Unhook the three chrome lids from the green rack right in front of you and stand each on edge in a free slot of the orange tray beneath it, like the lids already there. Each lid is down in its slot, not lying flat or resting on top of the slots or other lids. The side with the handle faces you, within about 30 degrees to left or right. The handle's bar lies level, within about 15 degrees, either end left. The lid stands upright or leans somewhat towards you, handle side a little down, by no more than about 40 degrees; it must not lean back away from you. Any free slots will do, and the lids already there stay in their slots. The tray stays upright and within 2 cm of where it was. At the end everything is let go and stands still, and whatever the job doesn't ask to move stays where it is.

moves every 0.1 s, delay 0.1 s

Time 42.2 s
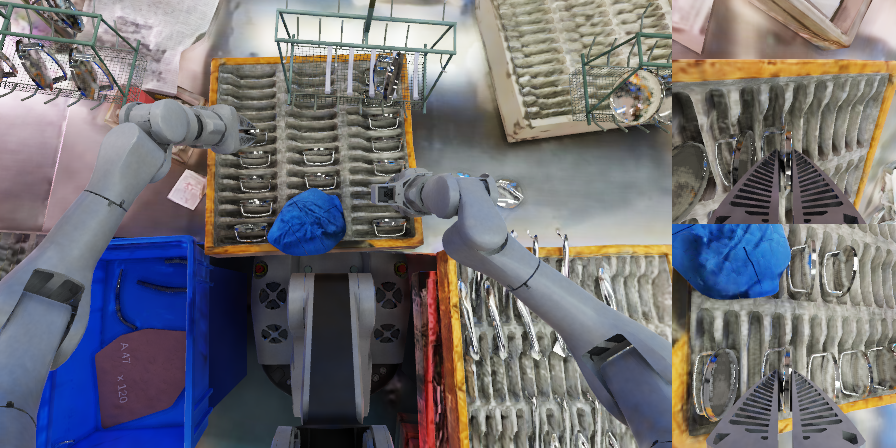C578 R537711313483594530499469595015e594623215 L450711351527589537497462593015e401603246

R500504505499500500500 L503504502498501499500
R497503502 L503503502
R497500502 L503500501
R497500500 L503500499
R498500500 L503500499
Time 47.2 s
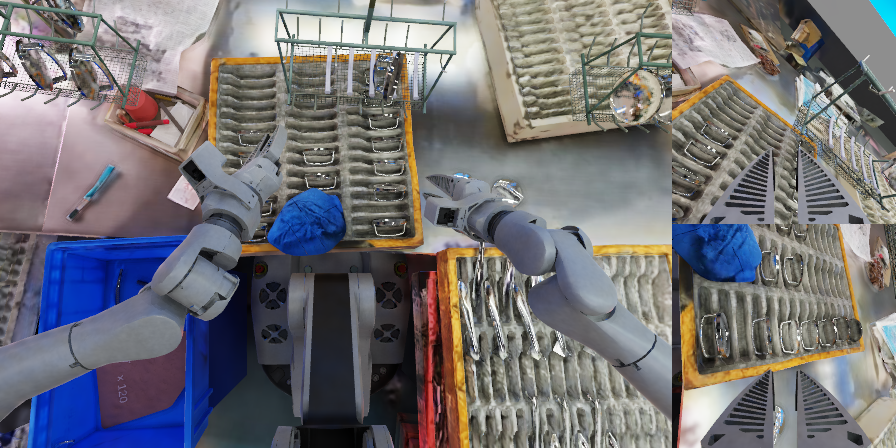C578 R556690310478582553510448585030e613607190 L475656325521552583575438520030e383596222

L521484498507507507500
L527479498511509510500
L521484498508506506500
L522484499508506506500e508514496
L529480500511509509500e510516496
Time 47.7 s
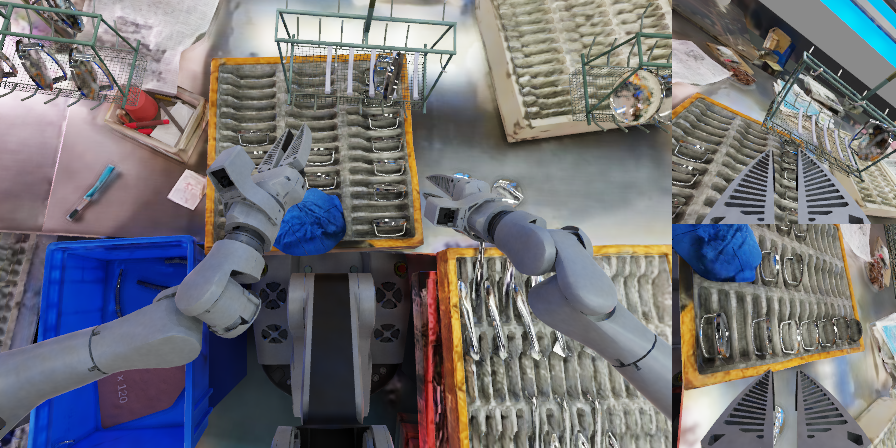C578 R556690310478582553510448585030e613607190 L486648323525543587585447502030e386601223

L522490497507507506500
L522491500507507507500
L529486502511509510500
L522487503508506506500e510513498
L522488505508506506500e511514496
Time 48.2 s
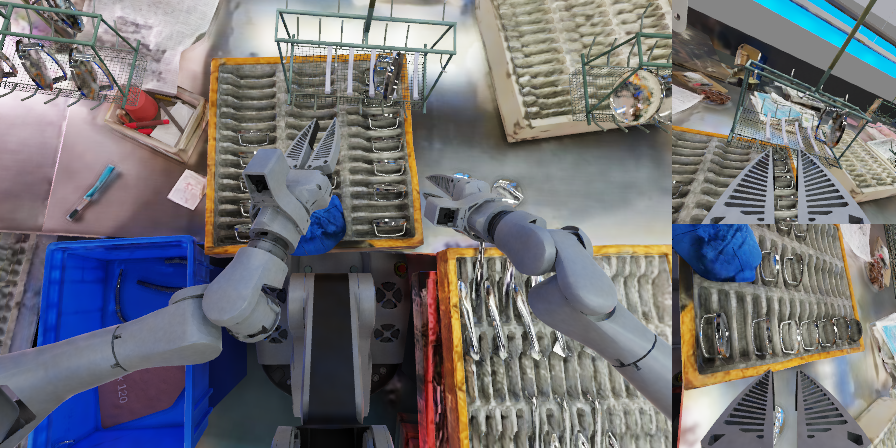C578 R556690310478582553510448585030e613607190 L498642324532533589590461482030e390607224

L530490503510509509500
L523493502507507507500
L518491506507505506500
L520492507508506506500e511511499
L519493507507506505500e511511497
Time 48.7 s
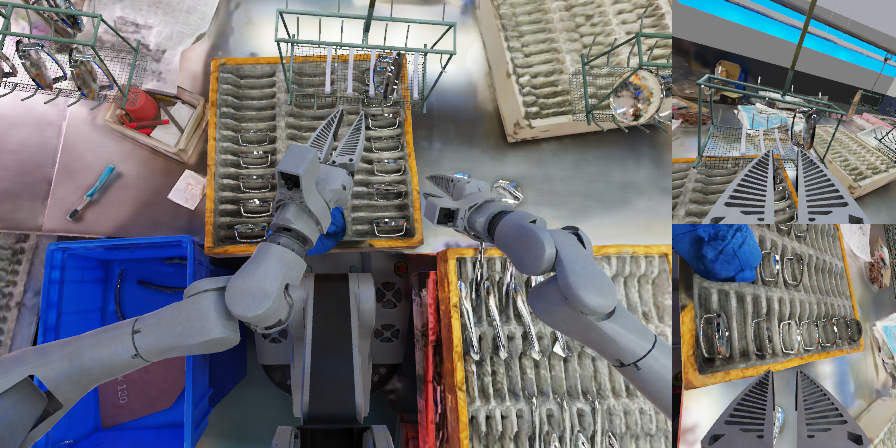C578 R556690310478582553510448585030e613607190 L510637326539525589591475467030e395611225

L515499502504504504500
L509498502503502503500
L507496503503502503500
L508496504503502503500
L507496504503502502500e505506497
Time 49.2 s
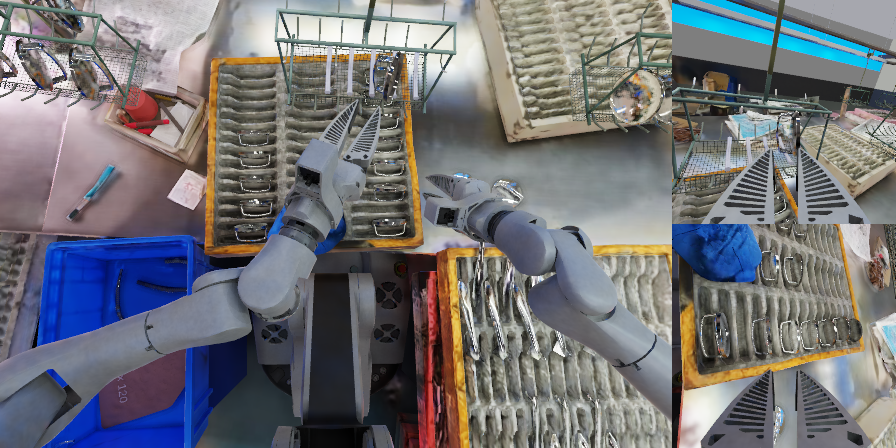C578 R556690310478582553510448585030e613607190 L516637327542522588590484461030e398614226

L506496503503502502500e505506494
L506500501502502502500
L506500501502502502500
L505498503503501502500
L504498502503501501500
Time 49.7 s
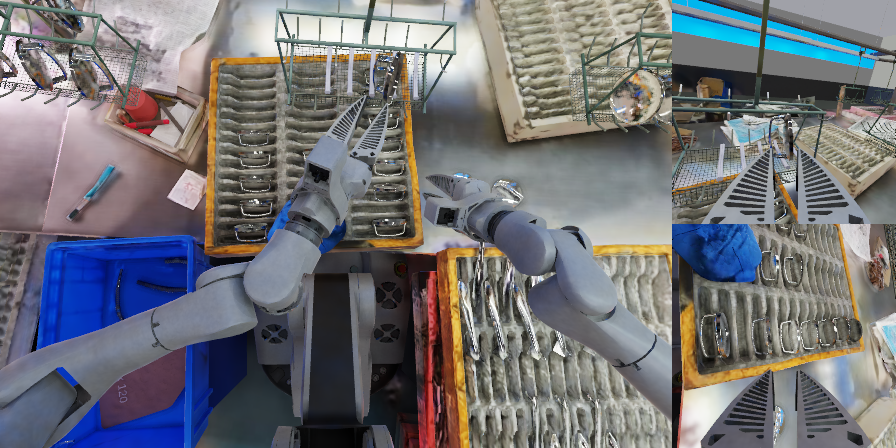C578 R556690310478582553510448585030e613607190 L519636329544520587590488457030e400615226

L502498501
L500497501
L500497501
L500497501
L500497501
L500498500
hold
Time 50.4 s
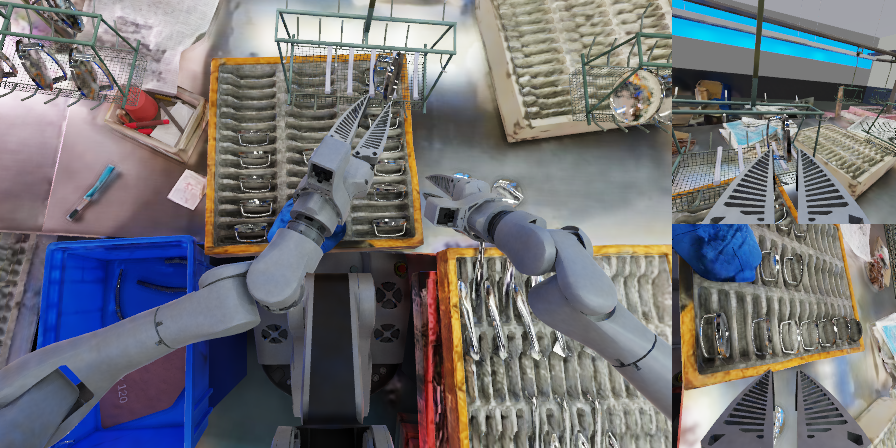C578 R556690310478582553510448585030e613607190 L519636329545519587589489456030e401616226

hold
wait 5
L504501506500497500500
L508502512500493500500
L511502517500493500500
L511501518500496500500e526515501
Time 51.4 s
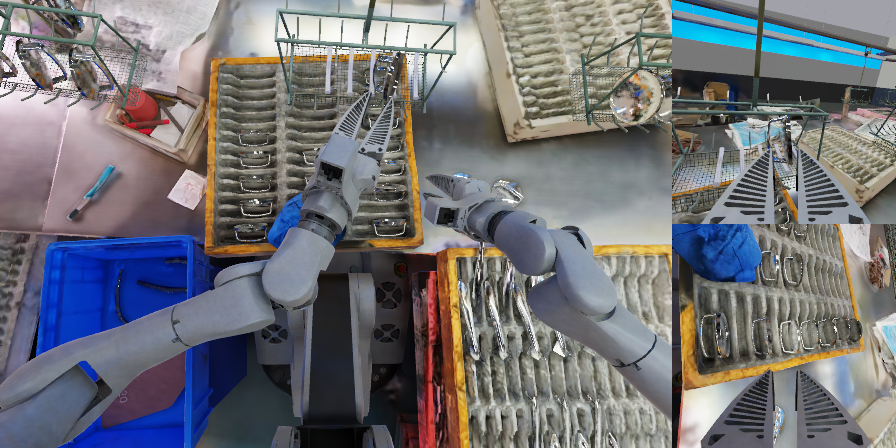C578 R556690310478582553510448585030e613607190 L521636332540519590592490461030e406619227

L508501516e521512498
L507504510499498500500
L504503505
L503501506
L502501508
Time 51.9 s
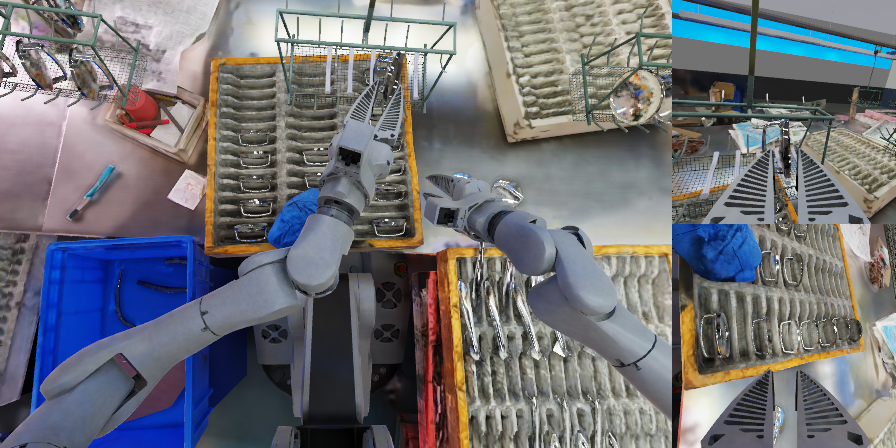C578 R556690310478582553510448585030e613607190 L525637338537519591593490465030e414623228

L502500507e507505496
L502500506e508506494
L503504504
L503503504
L501501506
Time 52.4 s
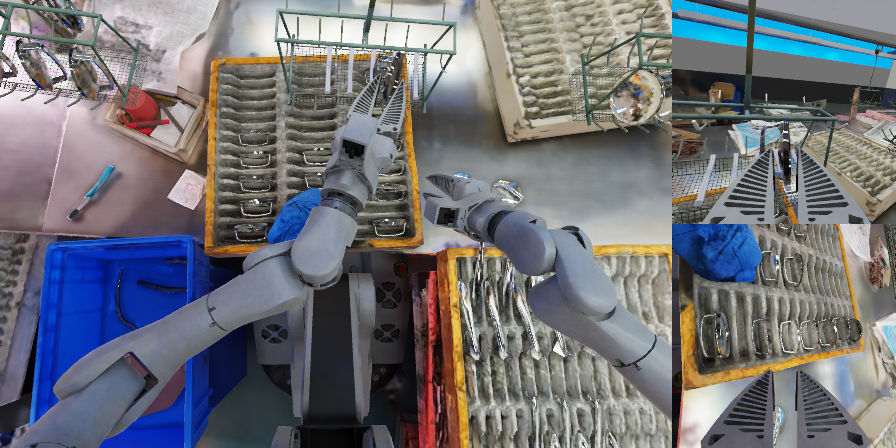C578 R556690310478582553510448585030e613607190 L526638341536519591593490465030e417625227

L501500505
L500499503500500500494
L500499501500500500494
L499499501500500500488
L499499501500500500488
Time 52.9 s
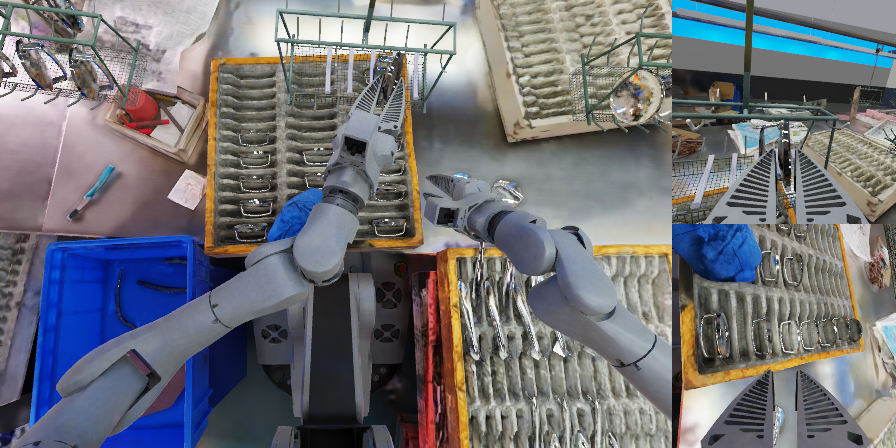C578 R556690310478582553510448585030e613607190 L526638342537519591593490465022e418625228

L499499501500500500490
L500499501500500500492
L500499501500500500495e502502497
L500499501500500499495
L500499500500499499504
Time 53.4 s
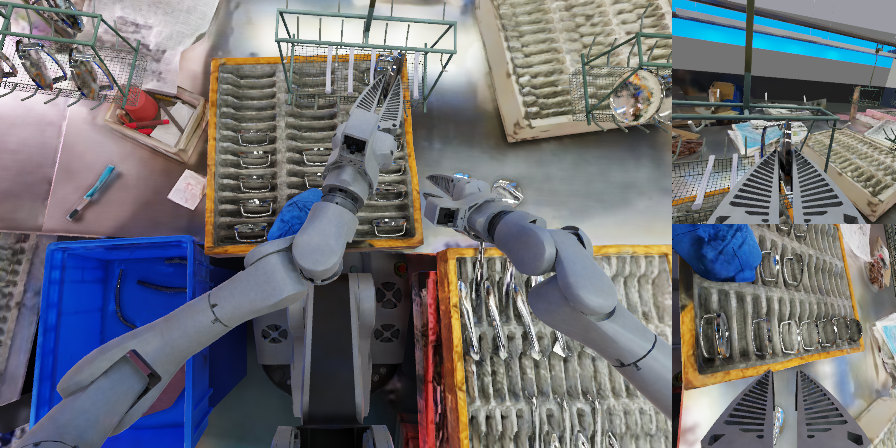C578 R556690310478582553510448585030e613607190 L526638342537519591593490465015e418625228

hold
hold
hold
hold
L499493496
L499485492
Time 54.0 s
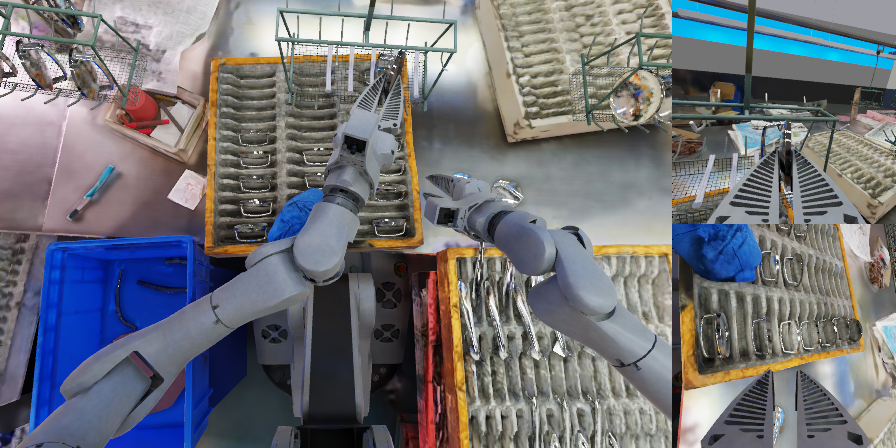C578 R556690310478582553510448585030e613607190 L526637342536519591593490465015e419626227

L500481490
L500483489
L499492480e500506482
L498499472e499509473
L493504466497500497500
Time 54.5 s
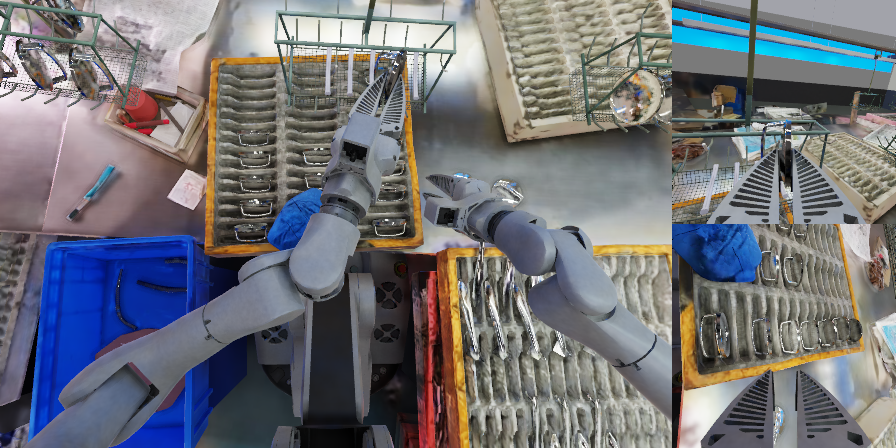C578 R556690310478582553510448585030e613607190 L525630335536518592593490466015e417626223

L486504466496500495500
L486504474497499495500
L481506479496498493500e488501463
L472505481495497490500e485498456
L472507479494498489500
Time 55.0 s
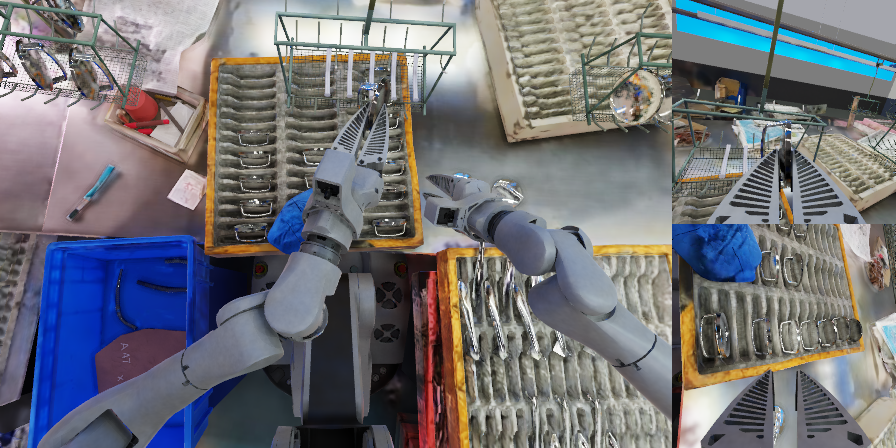C578 R556690310478582553510448585030e613607190 L517630323535519592593479469015e412627208

L472509480494498488500
L469509483494497488500
L470510483494498489500
L470510485494498489500
L468511488494497488500e483481466
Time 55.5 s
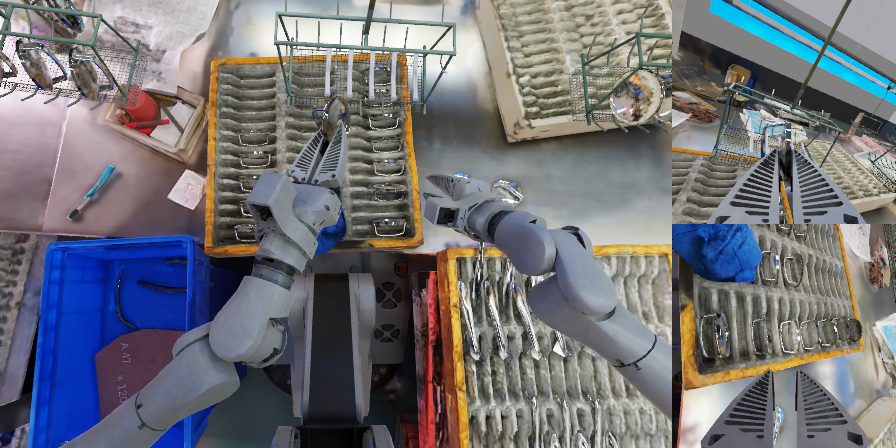C578 R556690310478582553510448585030e613607190 L500633316534520592588458477015e401621190

L468511489494497488500e486481467
L469514491494498488500
L469515495494498488500
L468517497493497489500
L470518501493497489500
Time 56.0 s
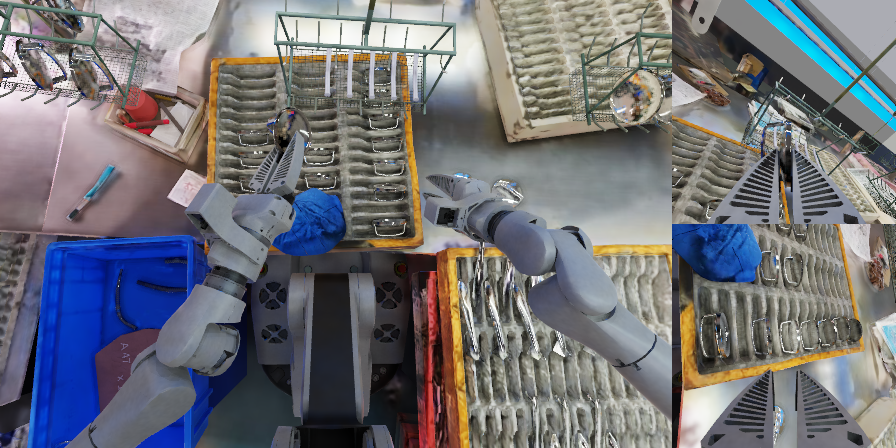C578 R556690310478582553510448585030e613607190 L483638314533521592578439486015e393612178

L471519505494497489500e497491487
L470518507494496489500e499494488
L473520510493496489500
L476521514493496490500
L476520516494496490500
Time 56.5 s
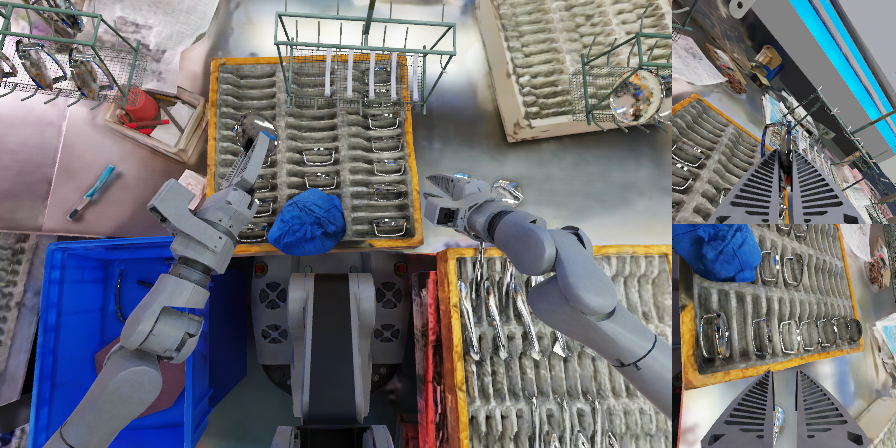C578 R556690310478582553510448585030e613607190 L468647318531526591565424499015e391608174

L478518520494496490500
L481520522494495490500
L483518523494495490500e509514511
L484519525493494491500
L486520526492493491500
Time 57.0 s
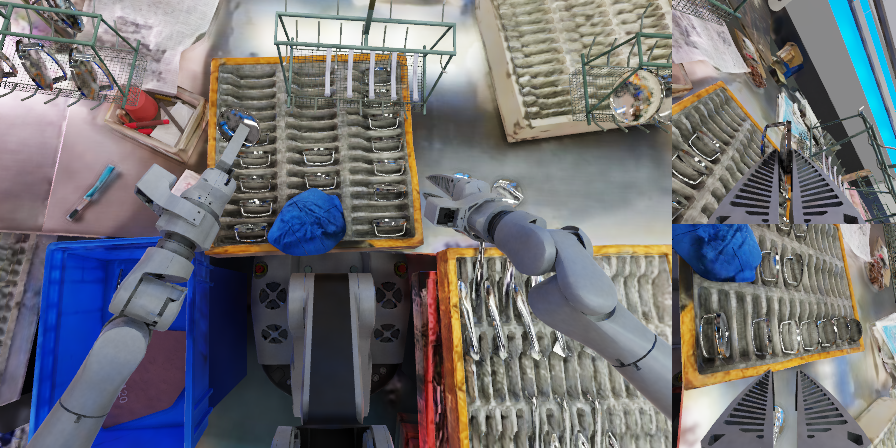C578 R556690310478582553510448585030e613607190 L457658328528532591550415514015e393611178

L489517525493494492500
L491518526492494492500
L492521527491493492500
L494515524492494494500
L496515524491493494500
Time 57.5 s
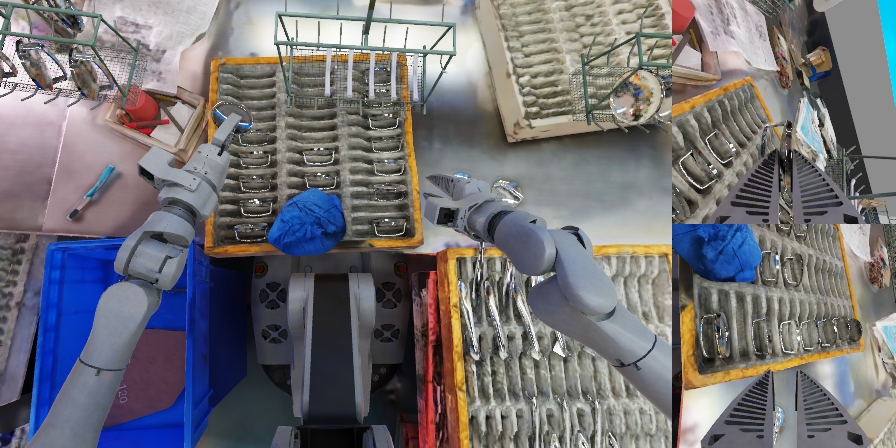C578 R556690310478582553510448585030e613607190 L451670340522543587536413534015e398619188

L496520526489492493500
L497513522492494495500
L498513523492493495500e517511528
L499521524488492494500e522512535
L502512519492494495500
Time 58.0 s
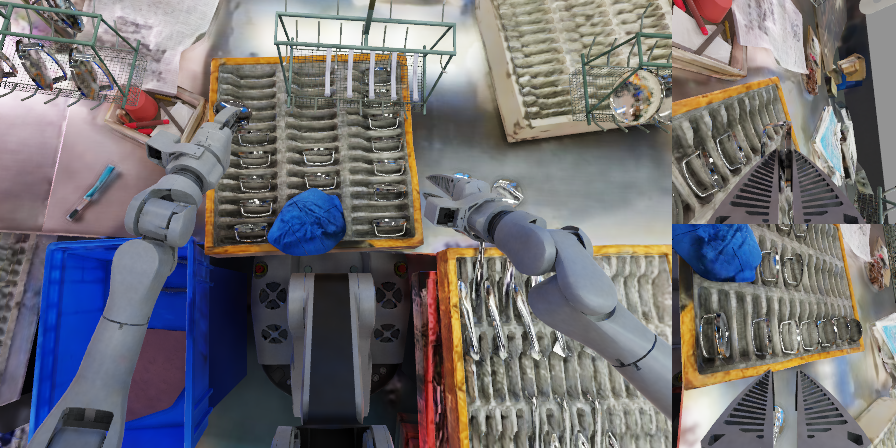C578 R556690310478582553510448585030e613607190 L448682349515558580524420554015e405624201

L503511520491494496500
L502523521486493495500
L503510519492495496500
L504509518492495496500
L504520516487494496500
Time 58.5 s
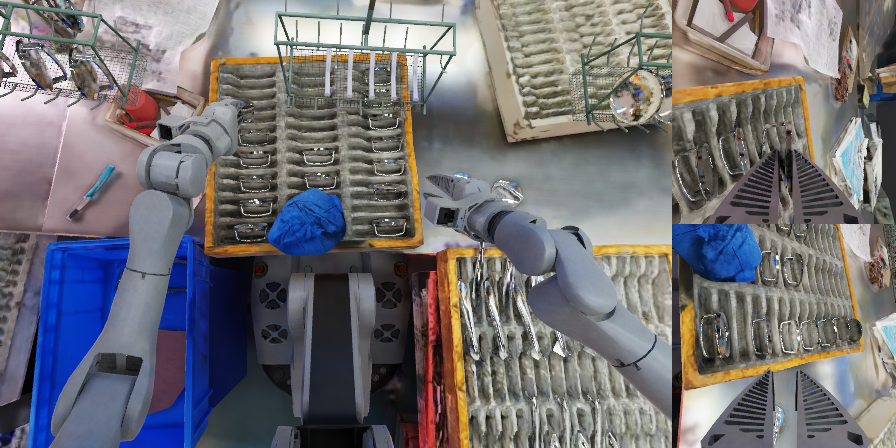C578 R556690310478582553510448585030e613607190 L448691357510572569513430571015e413626218

L504512515491495497500
L505507515493496497500
L505512511492496497500e502487531
L505510511493497497500e501485531
L497506511494497498500
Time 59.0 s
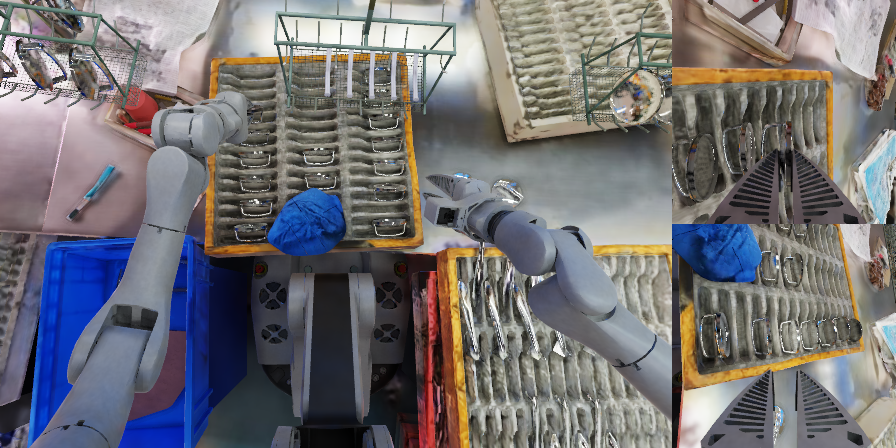C578 R556690310478582553510448585030e613607190 L450701362509583556504444583015e418622233

L499502508496498498500
L504502506497499498500
L504504504497499498500
L505504504497499498500
L505503504497499499500e498489514
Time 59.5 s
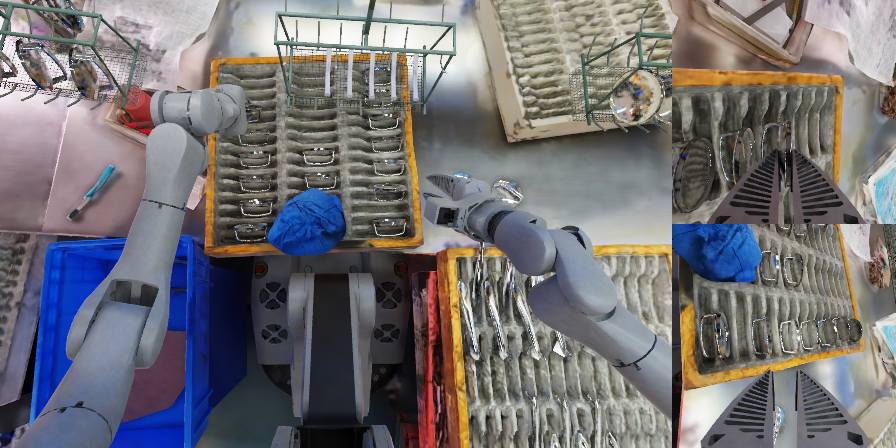C578 R556690310478582553510448585030e613607190 L449704364509586550500450587015e419618241

L505502504497499499500e496488515
L496500507498498499500
L497500506498498499500
L501500503
L504498502
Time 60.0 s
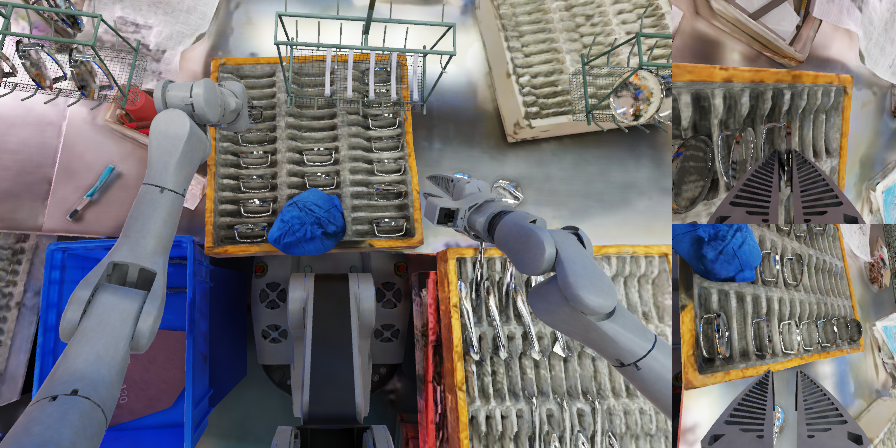C578 R556690310478582553510448585030e613607190 L449706365508589545498455589015e419614247

L503499501
L503499501
L503499501
L503498501
L503499501
L502499501
L502499501
L502499501
L502499501
L502499501
L502499500
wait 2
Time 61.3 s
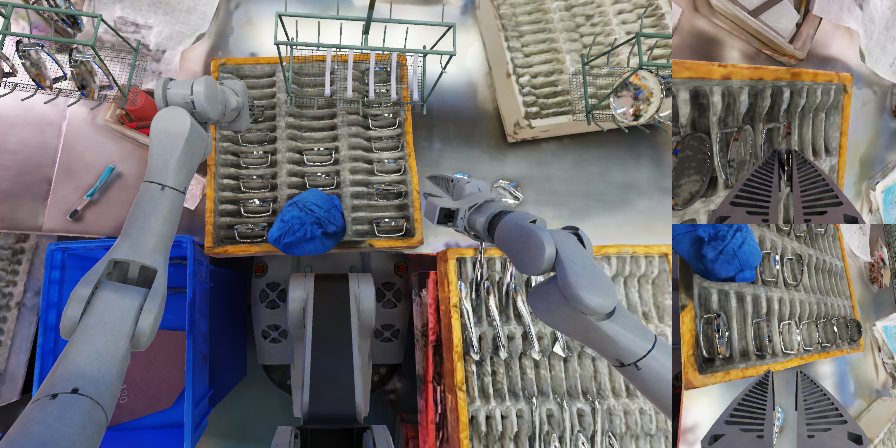C578 R556690310478582553510448585030e613607190 L450706366509589545497455589015e420614248

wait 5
L500504502499500500500
L501508504497500500500
L502508507497501500500
L502505508497501499500
L501504507
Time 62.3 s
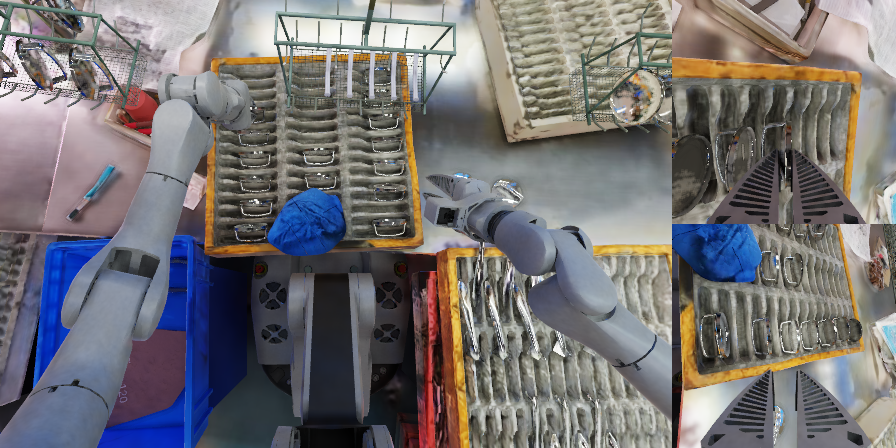C578 R556690310478582553510448585030e613607190 L450709366509591541497459591015e422611252

L501503506499500500500
L502503505e502487513
L502503505499500500500e501486514
L492500506
L495500505499500501500
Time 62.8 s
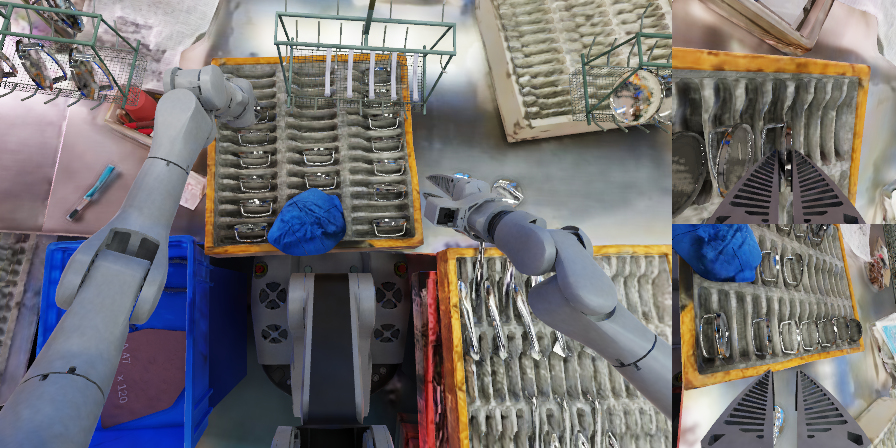C578 R556690310478582553510448585030e613607190 L452712368510592539497461592015e423606257

L499502504
L501501504
L501499502
L501499501
hold
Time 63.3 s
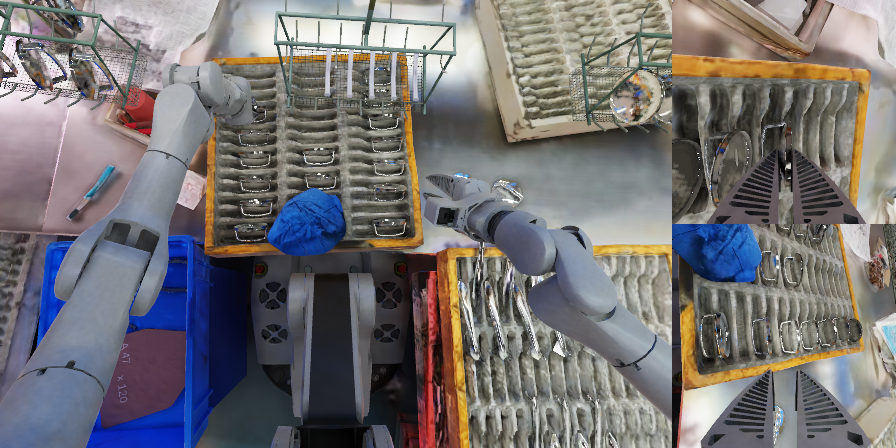C578 R556690310478582553510448585030e613607190 L450713369509592538498462593015e424604260

L501499501500500499517
L501499501500500499517
L500499501500500500511
hold
hold
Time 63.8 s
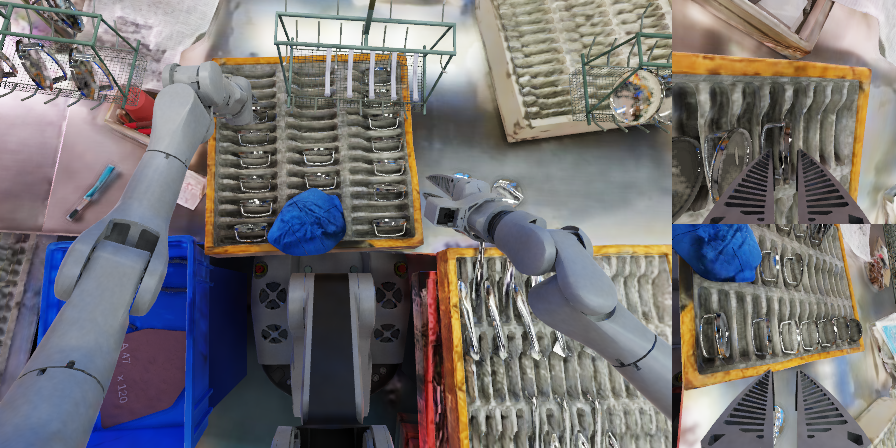C578 R556690310478582553510448585030e613607190 L451713369510592538497462593030e424604259

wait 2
L498493498502500500500
L498486496504500500500
L494481489506500501500
L493478485507500502500
L492477480509500502500
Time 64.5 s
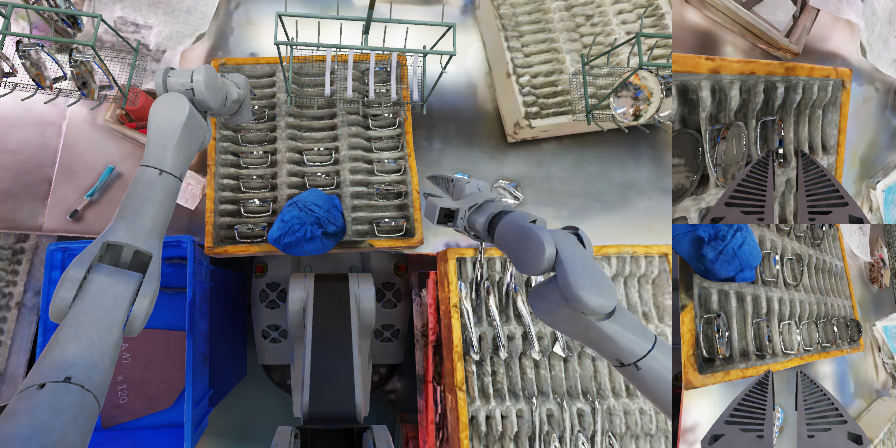C578 R556690310478582553510448585030e613607190 L451705368510589545498455590030e418610251

L492475477510500501500e470515457
L492481476509500501500e471509461
L491484479509499501500
L495493486504500501500
L496501492e494499494
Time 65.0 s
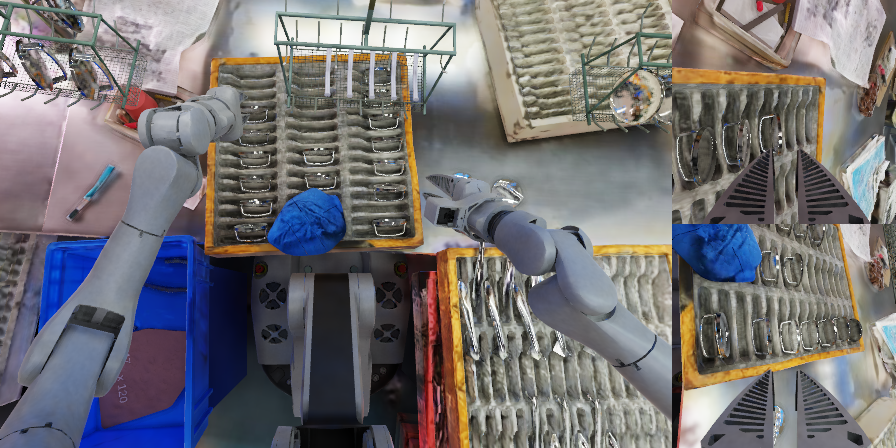C578 R556690310478582553510448585030e613607190 L449693360509581558498441581030e407616234

L497501498
hold
hold
hold
hold
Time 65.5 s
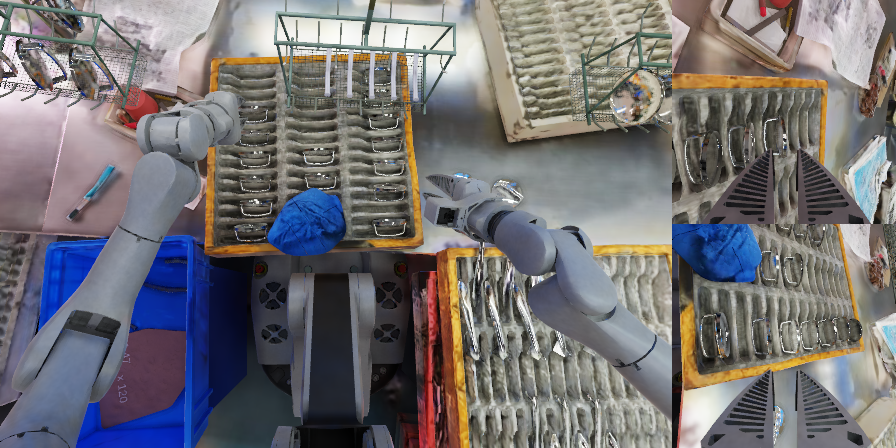C578 R556690310478582553510448585030e613607190 L448693358509581558498442581030e406616233

hold
hold
hold
hold
hold
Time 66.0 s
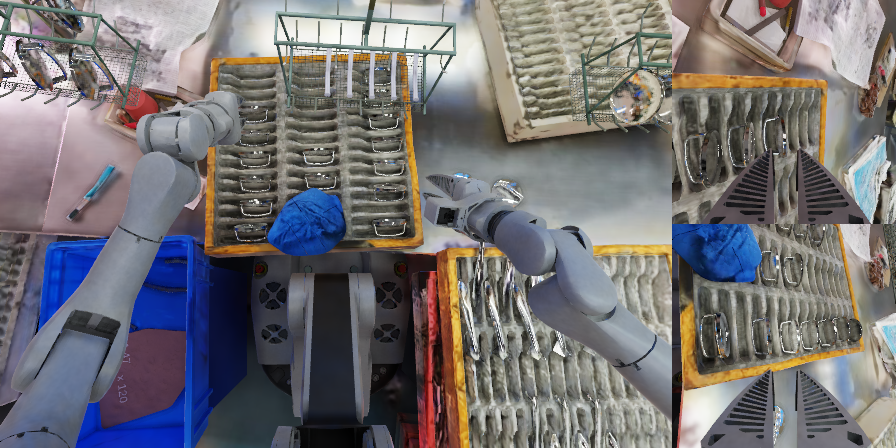C578 R556690310478582553510448585030e613607190 L448693358509581558498442581030e406616233

hold
hold
hold
hold
hold
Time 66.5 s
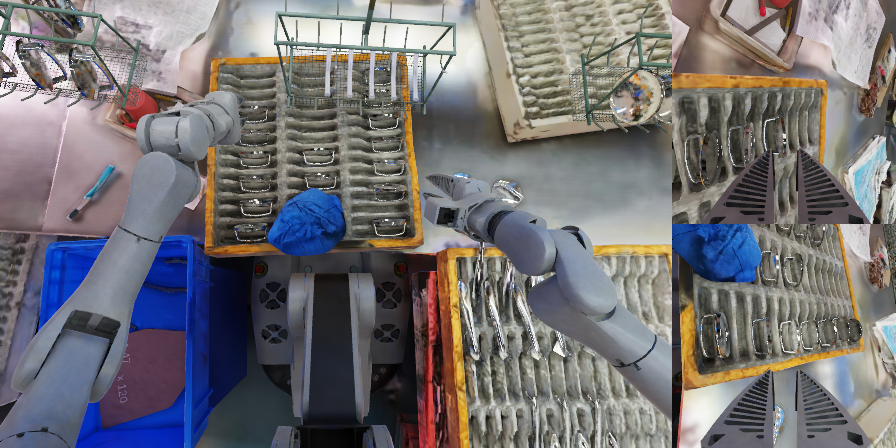C578 R556690310478582553510448585030e613607190 L448693358509581558498442581030e406616233

done
